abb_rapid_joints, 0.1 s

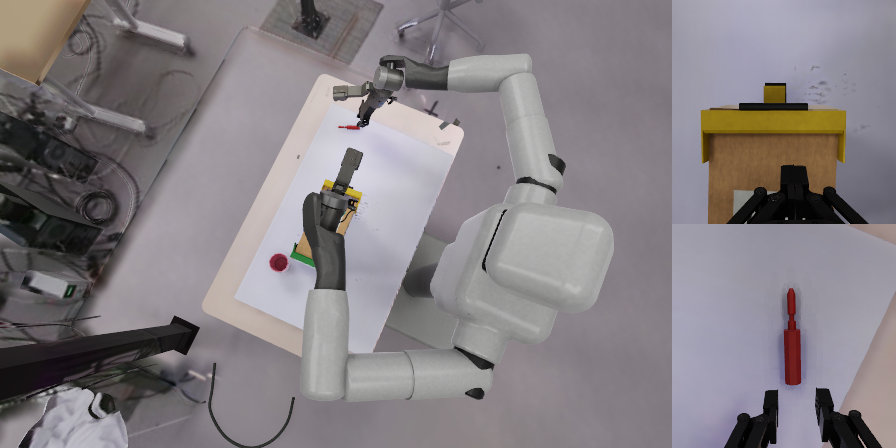R joints 73 62 -93 -76 72 54 13, 485 -390 65, 25 10 -96, 38 -92 0, 26. L joints -105 23 101 -92 -73 54 -35, 402 -60 265, 2 -40 -91, -100 -5 0, 0. Camera 313 192 1240, 8 -17 -98, -91 -42 0
T_ROB_R: MoveAbsJ [73.1,62.2,-92.8,-75.8,72.3,54.1,13.1], vmax, fine, tool0;
T_ROB_R: g_MoveTo 26.3;
T_ROB_L: MoveAbsJ [-105.2,23.3,101.4,-92.5,-72.5,54.1,-35.2], vmax, fine, tool0;
T_ROB_L: g_MoveTo 0.0;

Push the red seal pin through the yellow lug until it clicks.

T_ROB_R: MoveAbsJ [71.1,59.4,-93.2,-72.4,72.6,52.3,12.4], vmax, fine, tool0;
T_ROB_R: g_MoveTo 24.4;
